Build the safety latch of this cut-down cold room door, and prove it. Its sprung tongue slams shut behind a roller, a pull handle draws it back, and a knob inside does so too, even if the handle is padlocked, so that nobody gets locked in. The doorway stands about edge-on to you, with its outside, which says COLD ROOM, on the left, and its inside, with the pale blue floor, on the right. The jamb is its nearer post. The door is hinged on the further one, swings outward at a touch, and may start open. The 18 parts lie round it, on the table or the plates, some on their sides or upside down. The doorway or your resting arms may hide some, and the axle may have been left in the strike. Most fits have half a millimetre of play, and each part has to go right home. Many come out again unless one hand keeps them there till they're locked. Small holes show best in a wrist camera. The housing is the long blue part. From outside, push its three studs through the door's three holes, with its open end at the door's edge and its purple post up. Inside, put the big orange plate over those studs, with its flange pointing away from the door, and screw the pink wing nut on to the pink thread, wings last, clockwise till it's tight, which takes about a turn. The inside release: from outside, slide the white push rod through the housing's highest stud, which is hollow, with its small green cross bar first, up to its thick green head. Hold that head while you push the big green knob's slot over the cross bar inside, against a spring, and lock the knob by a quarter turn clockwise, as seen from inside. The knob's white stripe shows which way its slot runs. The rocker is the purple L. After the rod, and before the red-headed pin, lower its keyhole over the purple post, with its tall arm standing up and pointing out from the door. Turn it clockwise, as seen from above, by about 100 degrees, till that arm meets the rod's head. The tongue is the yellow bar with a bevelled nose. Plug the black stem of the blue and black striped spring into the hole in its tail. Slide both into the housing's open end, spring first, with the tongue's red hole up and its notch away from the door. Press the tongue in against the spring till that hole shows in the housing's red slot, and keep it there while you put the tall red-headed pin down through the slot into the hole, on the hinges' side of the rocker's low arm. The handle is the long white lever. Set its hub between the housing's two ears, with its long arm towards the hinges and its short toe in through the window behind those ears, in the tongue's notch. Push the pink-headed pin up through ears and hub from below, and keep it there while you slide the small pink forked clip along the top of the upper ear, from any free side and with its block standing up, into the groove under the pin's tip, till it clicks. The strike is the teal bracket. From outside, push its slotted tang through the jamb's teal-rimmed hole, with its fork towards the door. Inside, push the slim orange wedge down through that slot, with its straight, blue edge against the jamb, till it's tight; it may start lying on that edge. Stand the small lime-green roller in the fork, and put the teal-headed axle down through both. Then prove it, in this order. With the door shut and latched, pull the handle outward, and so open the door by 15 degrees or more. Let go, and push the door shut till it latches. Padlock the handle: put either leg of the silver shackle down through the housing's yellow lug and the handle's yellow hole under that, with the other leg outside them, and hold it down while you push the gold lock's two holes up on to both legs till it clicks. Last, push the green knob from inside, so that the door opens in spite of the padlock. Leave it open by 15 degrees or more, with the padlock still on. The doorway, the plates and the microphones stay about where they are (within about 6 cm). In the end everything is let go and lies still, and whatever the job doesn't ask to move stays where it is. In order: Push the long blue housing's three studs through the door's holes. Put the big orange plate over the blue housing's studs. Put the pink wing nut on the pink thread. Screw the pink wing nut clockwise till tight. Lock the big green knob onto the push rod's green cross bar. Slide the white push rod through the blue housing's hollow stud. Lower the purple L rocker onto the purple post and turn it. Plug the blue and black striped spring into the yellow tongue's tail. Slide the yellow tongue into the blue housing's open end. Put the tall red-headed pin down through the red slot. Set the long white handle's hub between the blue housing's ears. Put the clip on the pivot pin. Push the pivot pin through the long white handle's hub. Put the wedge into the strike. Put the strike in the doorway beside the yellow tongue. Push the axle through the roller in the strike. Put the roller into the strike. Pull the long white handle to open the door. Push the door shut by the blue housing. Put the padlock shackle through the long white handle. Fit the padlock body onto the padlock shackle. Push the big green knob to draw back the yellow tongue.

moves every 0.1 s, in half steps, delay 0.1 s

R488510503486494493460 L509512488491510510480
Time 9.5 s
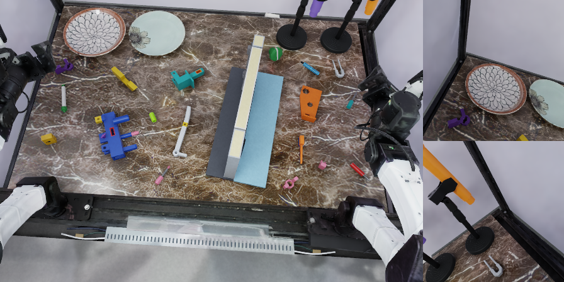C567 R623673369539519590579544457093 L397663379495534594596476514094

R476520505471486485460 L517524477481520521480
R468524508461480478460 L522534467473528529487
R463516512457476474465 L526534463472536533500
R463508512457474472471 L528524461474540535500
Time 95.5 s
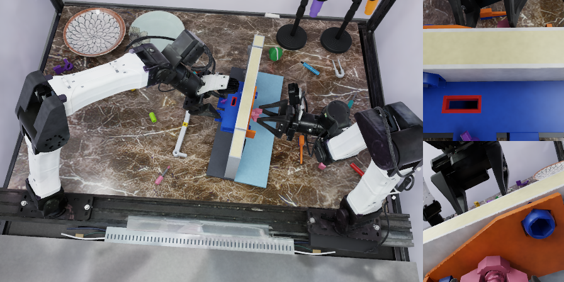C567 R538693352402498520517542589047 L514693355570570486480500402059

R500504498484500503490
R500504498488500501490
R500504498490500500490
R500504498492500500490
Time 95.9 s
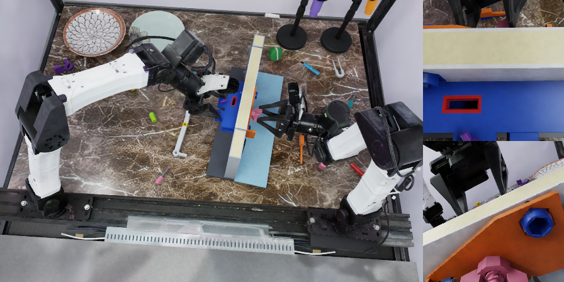C567 R538693352402498520517545588047 L514693355570570486480500402059

R500504498492500500490
R500504498492500500490
R500504498492500500490
R500504498466500506490
R500504498440500511490
R500504498444500511490
R500504496456500508490
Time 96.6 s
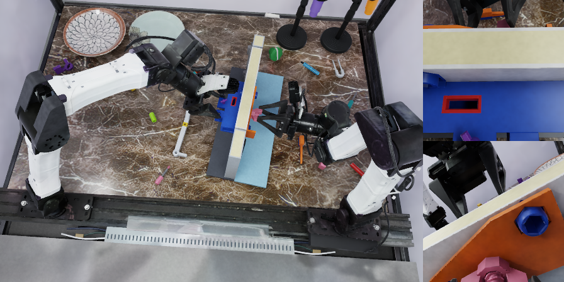C567 R538693353402498521516554583048 L514693355570570486480500402059

R500506494474498503490
R500506494488498501490
R500506492
R498506492506498498490
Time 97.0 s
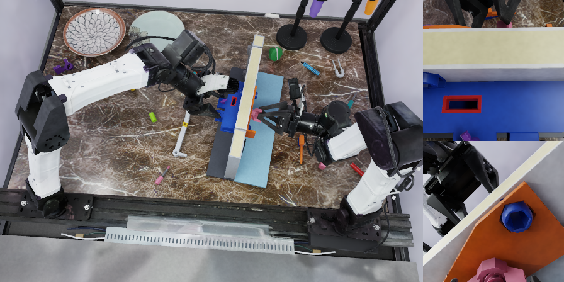C567 R539693353402498522514569571047 L514693355570570486480500402059

R498506492508498498490
R500506492508498498490
R500506492508498498490
R500506492508498498490
R500506492508498498490
R500506492508498498490
R500504492508498498490
R500504492482498503490
R500506492456496508490
R500506492458498508490
R500506492466496506490
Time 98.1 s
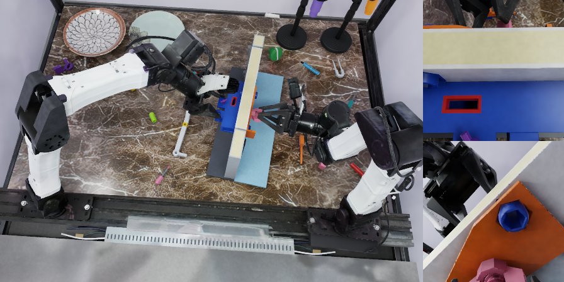C567 R539694354403498523513577563043 L514693355570570486480500402059

R495502484494494500500
R495498486512494499500
R495496486522494497500
R495494488528494497500
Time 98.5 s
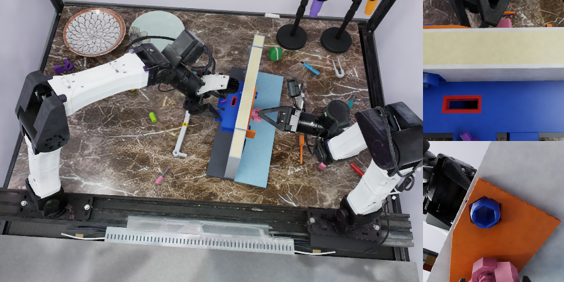C567 R539695354403500524511589545036 L514693355570570486480500402059

R495494488530494497500
R495494488532494496500
R495494488532494496500
R495494488532496496500
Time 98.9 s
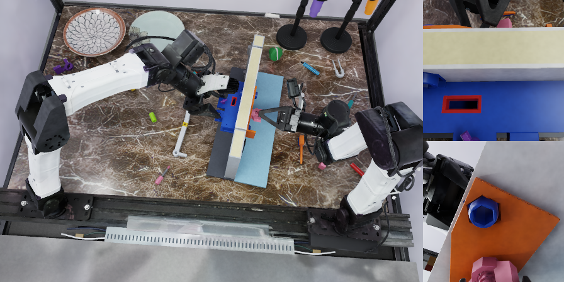C567 R539695354403500524510589544036 L514693355570570486480500402059

R495494488532494496500
R495494488532496496500
R495494488534496496500
R495494488508494502500
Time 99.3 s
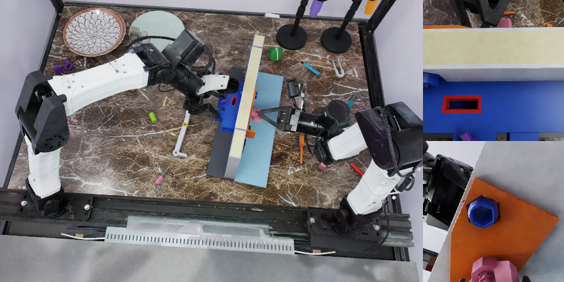C567 R539695354403500524510590543036 L514693355570570486480500402059

R495494488482494507500
R495494488486494505500
R496492490
R496490492518498501500
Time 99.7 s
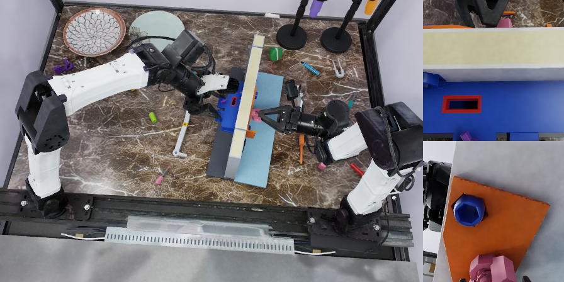C567 R539696353403501522507596527036 L514693355570570486480500402059

R496488494528498499500
R496486494532498498500
R496488494534498498500
R496488494534498498500
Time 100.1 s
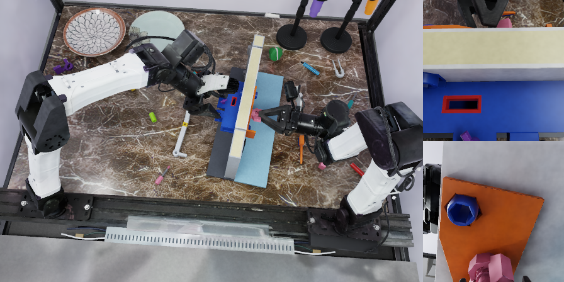C567 R539696353402501522506597522036 L514693355570570486480500402059

R496488496534498498500
R496488496536498498500
R496488496536500498500
R496486496538500498500
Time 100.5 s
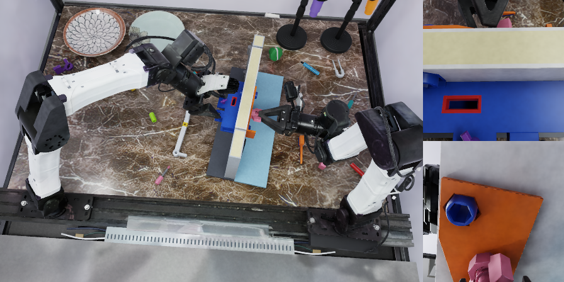C567 R539696353402501522506598520036 L514693355570570486480500402059

R496486496538500498500
R496486496538500496500
R496486496512498501500
R496486496486500507500
R496484496490500506500
R496484498504500506500
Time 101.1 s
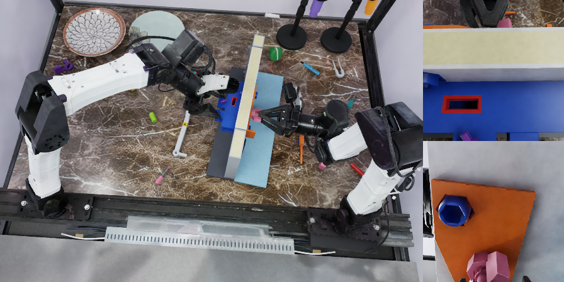C567 R539696353402502521504600509036 L514693355570570486480500402059

R496482500520502503500
R496482502530502501500
R496480504536502500500
R496480504538502500500
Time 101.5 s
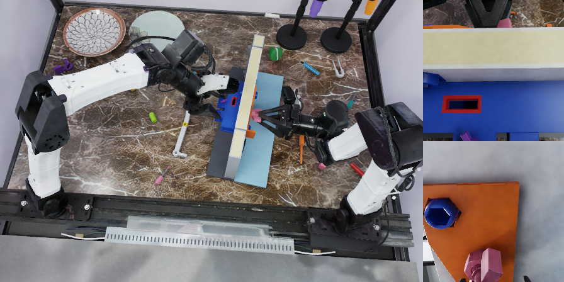C567 R539697352402502520502600498036 L514693355570570486480500402059

R496480504538502500500
R496482504538502500500
R496482504536502498500
R498482502530502499500
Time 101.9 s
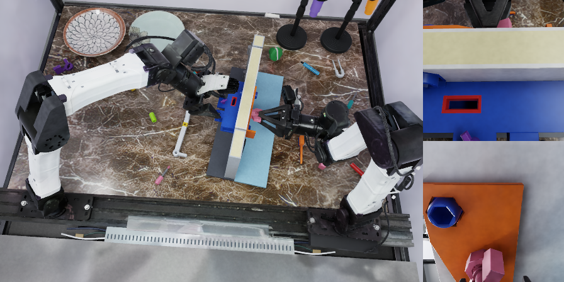C567 R539697352402501520502600502036 L514693355570570486480500402059

R498484502524502499500
R498486502518502501500
R498486502512502501500
R500488502508502502500
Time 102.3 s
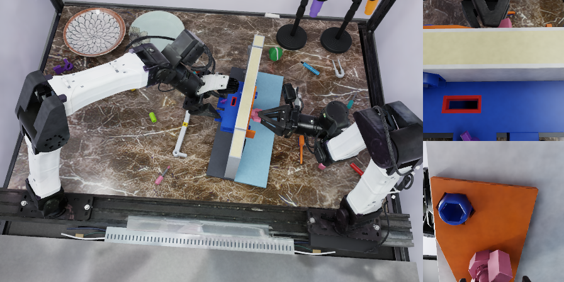C567 R538696352402500520503599512036 L514693355570570486479500402059

R502492504
R504492506
R504492506
R504492506
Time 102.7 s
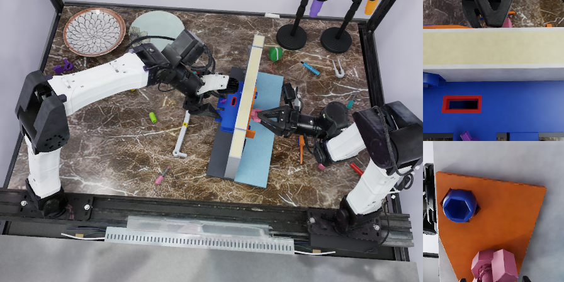C567 R538696352402500520503599514036 L514693355570570486479500402059

R504494506
R504494506
R502494508
R502494508
R502494508
R502494508
R502496508474502505500
R502496508448502511500
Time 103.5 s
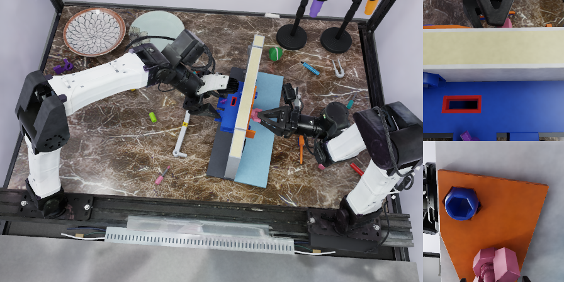C567 R538695351402500520502599513036 L514693355570570486479500402059

R502496508452502510500
R502498508466502508500
R502498508482502505500
R502498508492502502500
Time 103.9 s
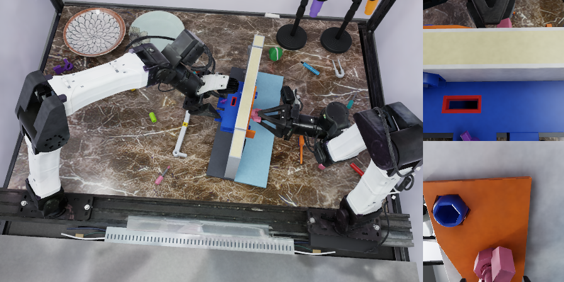C567 R538695351402500520499600495036 L514693355570570486479500402059

R502498508
R502500508
R502500506
R502500506
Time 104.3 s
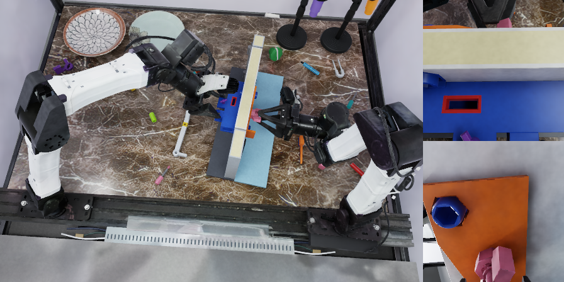C567 R538695351402499520498600492036 L514693355570570486479500402059

R500500506
R500500504
hold
R500500504
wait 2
R500500502474500505500
R500502502448500511500
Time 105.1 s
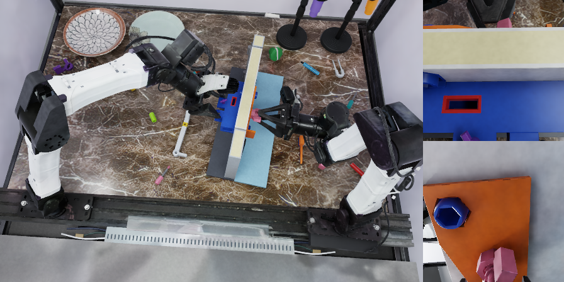C567 R538694352402499520497600492036 L514693355570570486479500402059

R500502502450500508500
R500502502464500506500
R500504502480500503500
R500504500488500501500
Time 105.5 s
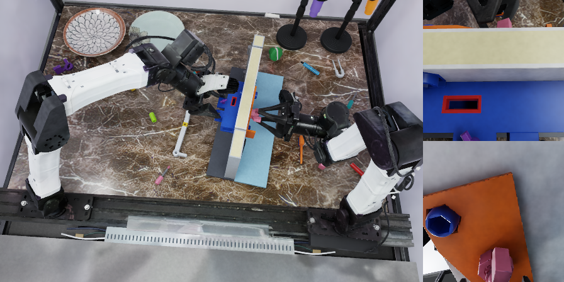C567 R538694352402499520494596474036 L514693355570570486479500402059

R500504500492500500500
R500504500
R500504500
R500504500
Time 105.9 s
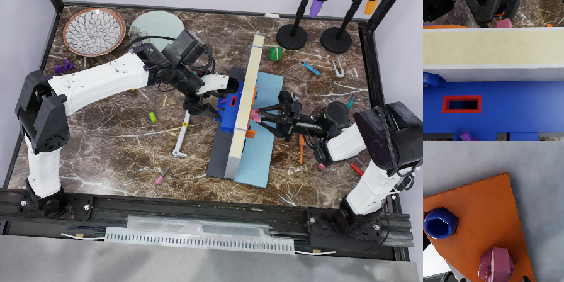C567 R538694352402499520493596471036 L514693355570570486479500402059

hold
hold
hold
R500502500478500503500
R500502500458500508500
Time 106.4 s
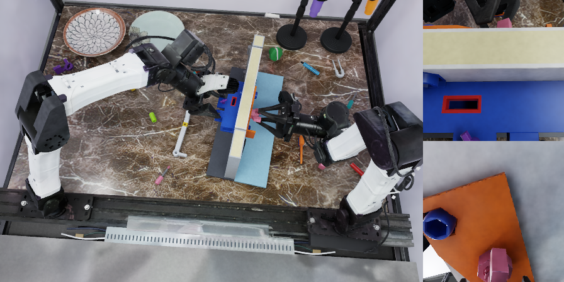C567 R538695352402499520493595470036 L514693355570570486479500402059

R500502500462500508500
R500500500474500505500
R500500500488500503500
hold
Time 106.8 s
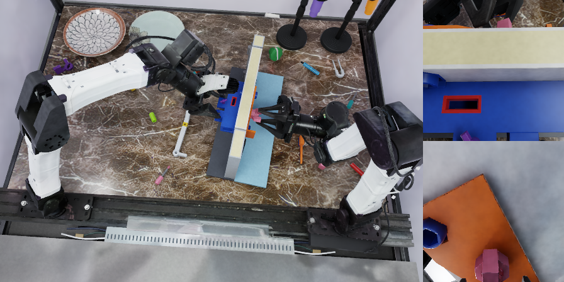C567 R538695352402500520491589455036 L514693355570570486479500402059

hold
hold
hold
R502500500504500500500
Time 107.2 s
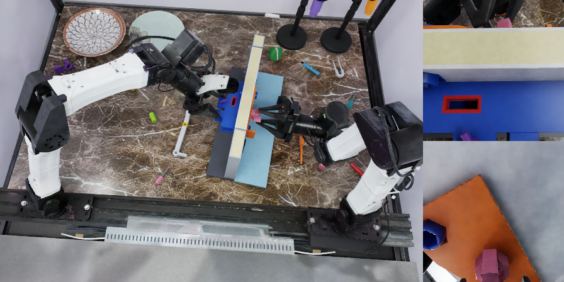C567 R538695352402500520490588454036 L514693355570570486479500402059

R502500500504500500529
R502500500504500500529
R502498500504500500518
hold
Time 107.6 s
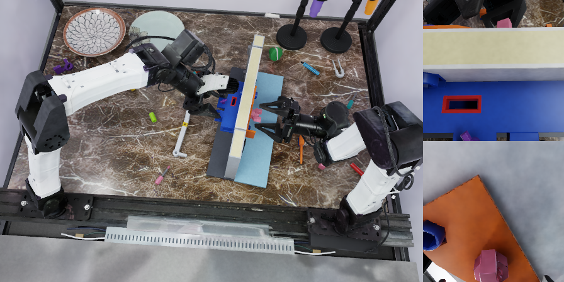C567 R538695352402500520490588453064 L514693355570570486479500402059

hold
hold
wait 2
R500498498546500492500
R500500498589500482500
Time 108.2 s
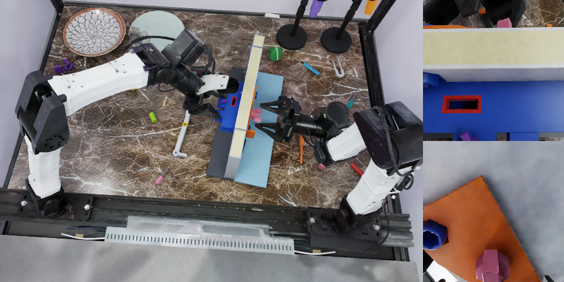C567 R538695352402500520491589456064 L514693355570570486479500402059

R500500500627500476500
R500500500647500471500
R500500500655502468500
R498500500661502468500
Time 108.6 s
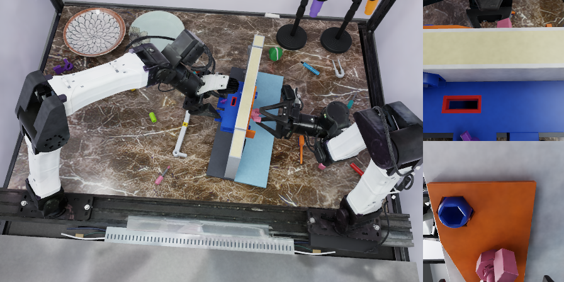C567 R538695352402499520501600508064 L514693355570570486479500402059

R498500500663502468500
R498500500663502468500
R498500500665502468500
R498500500665502468500
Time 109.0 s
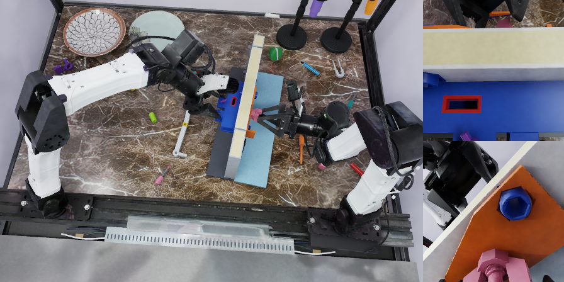C567 R538695352402499519514566574064 L514693355570570486479500402059

R498498500665502468500
R498498500665502468500
R498498500665502468500
R498498500665502468500
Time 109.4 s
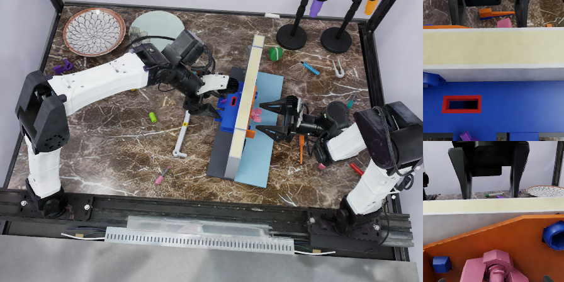C567 R538695351402499519519493598064 L514693355570570486479500402059

R498498500665502468500
R498498500663502468500
R498498500619502476500
R498498500573500484500
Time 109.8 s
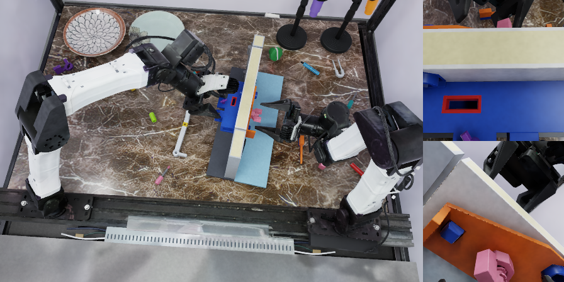C567 R538695351402499518512425565064 L514693355570570486479500402059

R498498500536500492500
R498498500516500497500
hold
hold
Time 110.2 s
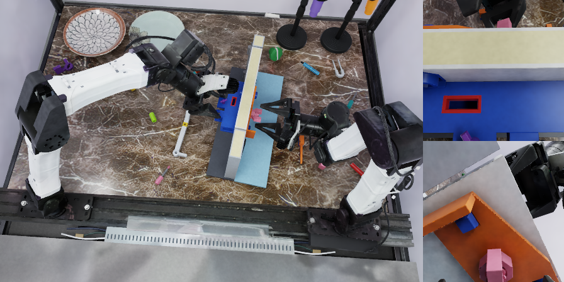C567 R538695351402499518509411545064 L514693355570570486479500402059

R498498500498500500471
R498500500498500500471
R500500500498500500482
hold
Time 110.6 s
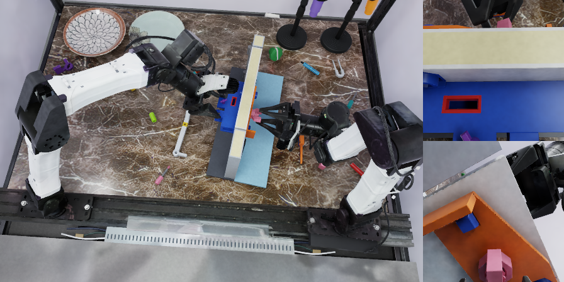C567 R538695351402499518509411544036 L514693355570570486479500402059

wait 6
R518498493
R533500488498498500500
R543500484
R533506480496494498500
R525508475494494498500
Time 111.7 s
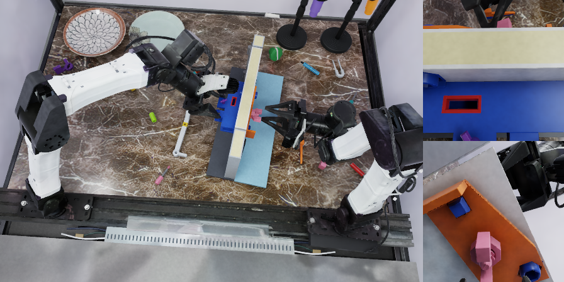C567 R543694352402499520509410543036 L514693355570570486479500402059

R521508477496494498500
R523512479494496498500
R525516483492498498500
R521516481492498498500
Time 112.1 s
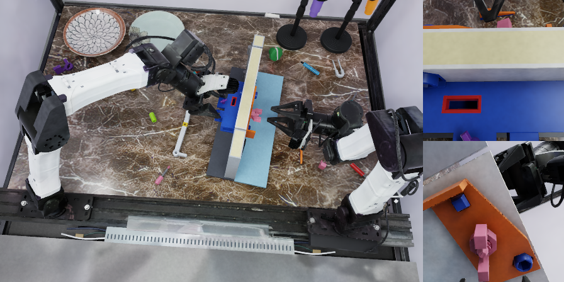C567 R546693351402499519509410542036 L514693355570570486479500402059

R521514481494498500500
R519512481
R515512481
R509514484494498500500
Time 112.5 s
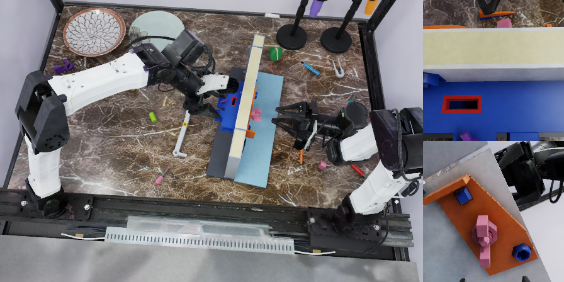C567 R549693351402499519509410543036 L514693355570570486479500402059

R503514484494498498500
R503514486492498498500
R503514486492498498500
R503514486494498500500
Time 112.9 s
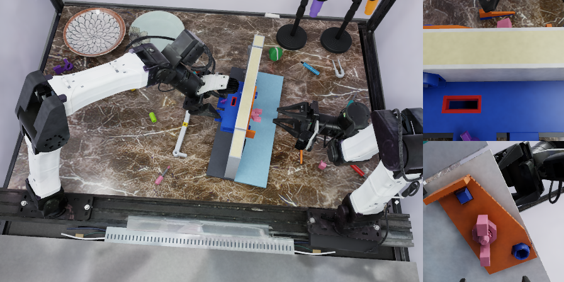C567 R550693351402499519509410543036 L514693355570570486479500402059

R501514488
R500508492
R500506498
R500504500
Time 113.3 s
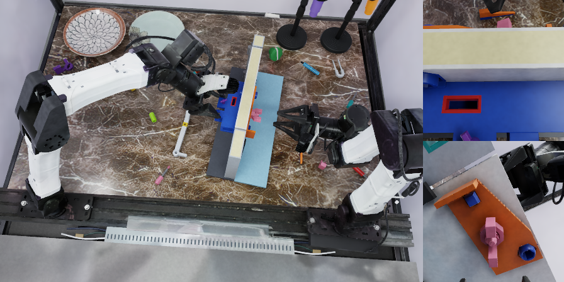C567 R550694349402500518508411544036 L514693355570570486479500402059

hold
hold
hold
hold
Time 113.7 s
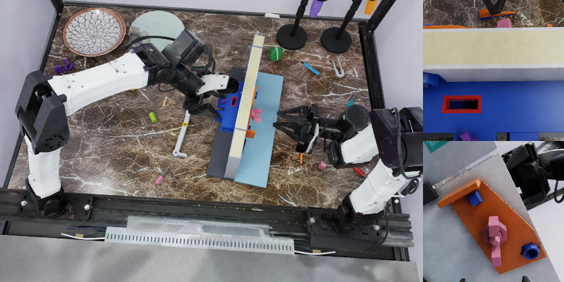C567 R550695349402500518508412546036 L514693355570570486479500402059

hold
R505502518488512501525 L500500500500500498522
R510504538476522501525 L500500500500500498522
R513508553462530502516 L500502500500500500518
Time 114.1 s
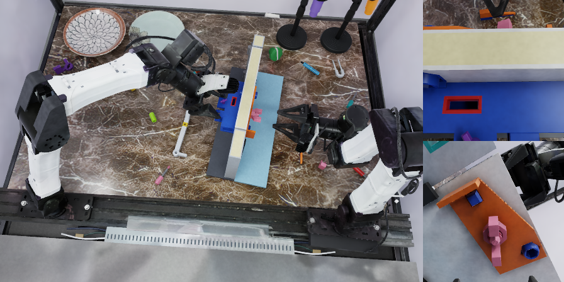C567 R550695349402500518509412547052 L514693355570570486479501402071

R515512563452536504500 L496504496
R513510569448538505500 L470488497496502504500
R512510574446538505500 L446470499494504506500
R507504560460530504500 L446470497494504504500
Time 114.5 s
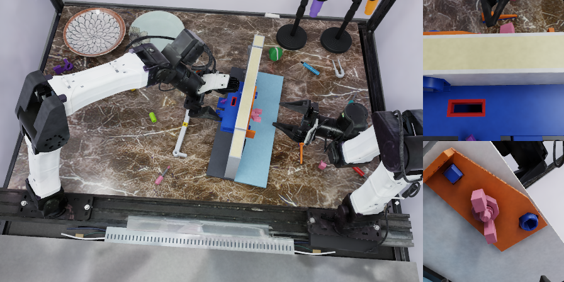C567 R552697355405504531518424562060 L514692355570570486479502402080

R511504560460530504500 L434466507496494504460
R511508560456530502500 L429470518498482504460
R511506566454532504500 L411490514496472508467
R511500568456534504500 L397506515496462510491
